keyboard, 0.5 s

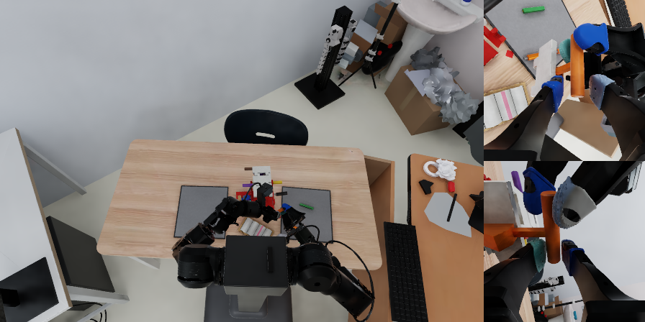R 138 1036 348, -55 -9 83, 22 -97 4, 12. L 104 1027 329, 78 63 5, 54 -62 -56, 26. Camera 1246, -2 88 47, 100 2 0

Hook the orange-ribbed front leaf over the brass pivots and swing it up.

R> d1 z14 L> d3 f2 x26
